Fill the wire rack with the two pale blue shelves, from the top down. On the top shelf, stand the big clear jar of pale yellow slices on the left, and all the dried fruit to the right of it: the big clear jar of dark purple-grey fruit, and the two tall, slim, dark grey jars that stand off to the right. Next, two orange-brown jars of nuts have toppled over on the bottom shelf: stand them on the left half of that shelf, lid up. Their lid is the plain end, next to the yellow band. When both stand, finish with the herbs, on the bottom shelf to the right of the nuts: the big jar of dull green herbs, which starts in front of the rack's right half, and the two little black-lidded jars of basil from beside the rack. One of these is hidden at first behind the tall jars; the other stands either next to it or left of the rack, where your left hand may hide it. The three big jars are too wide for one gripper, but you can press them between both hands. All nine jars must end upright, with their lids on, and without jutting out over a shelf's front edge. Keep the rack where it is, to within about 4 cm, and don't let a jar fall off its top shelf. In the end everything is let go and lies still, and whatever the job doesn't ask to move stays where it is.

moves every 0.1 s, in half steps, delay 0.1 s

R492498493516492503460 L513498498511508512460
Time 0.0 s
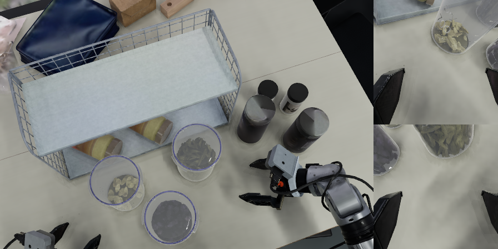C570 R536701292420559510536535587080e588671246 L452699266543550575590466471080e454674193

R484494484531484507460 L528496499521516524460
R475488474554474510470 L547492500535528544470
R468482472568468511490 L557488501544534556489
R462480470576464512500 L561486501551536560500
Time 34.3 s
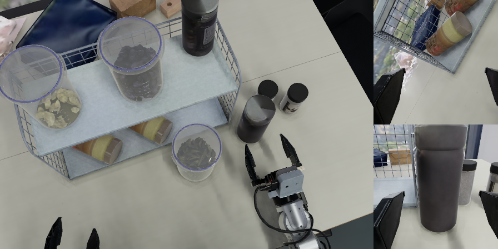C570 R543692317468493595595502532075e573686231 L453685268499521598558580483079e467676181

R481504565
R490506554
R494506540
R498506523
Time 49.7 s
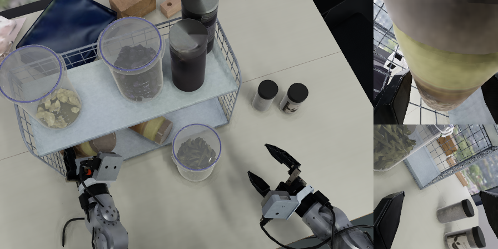C570 R540686301438524575533421552075e595661232 L447694311457513590569568523061e476688226

L515498499555492464490
L516498502556494461490
L515498505557496459490
L514498514552496448490
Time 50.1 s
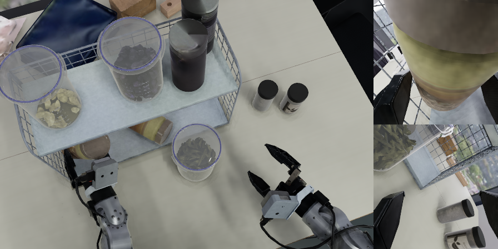C570 R540686301438524575533421552075e595661232 L446694312450495587579539548061e479688229

L510502519546498442490
Re500500500 L511504512527500459490e498488525
Re500500500 L511504504513502481490e492496506
L512504521487504476490
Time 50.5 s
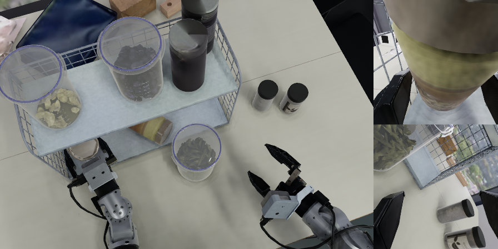C570 R540686301438524575533421552075e595661232 L444695313443493582582509557061e480686235

L513506541470506460490
L505504546457506455490
L503502546453508460490
L506512536452508468490
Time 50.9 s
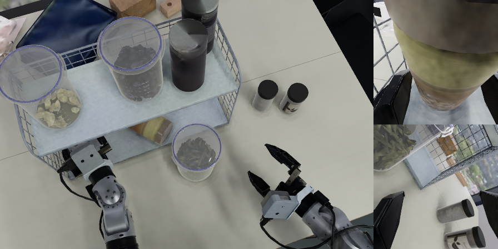C570 R540686301438524575533421552075e595661232 L442696319444524579582501557061e479682239

L505520529455508471490
L508526520469506480490
L511530512479506488490
L512518508491506497490
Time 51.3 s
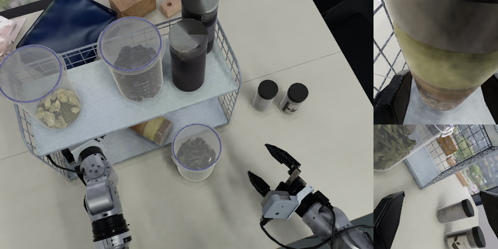C570 R540686301438524575533421552075e595661232 L441700323451548572583500556061e476676246

L511506506496506501490
L513504505497506503490
L512504502497506503490
L512504502497506503490
